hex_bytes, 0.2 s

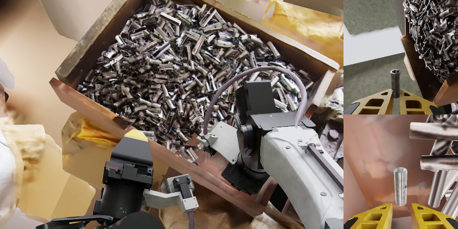R 142 699 160, 3 100 1, 64 -3 77, 17. L -55 540 178, 14 18 97, -21 97 -15, 5. Camera 702, 0 93 37, 100 0 0

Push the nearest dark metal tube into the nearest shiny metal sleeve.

8368067AA7E9834B3DB13800800800800800800FFF
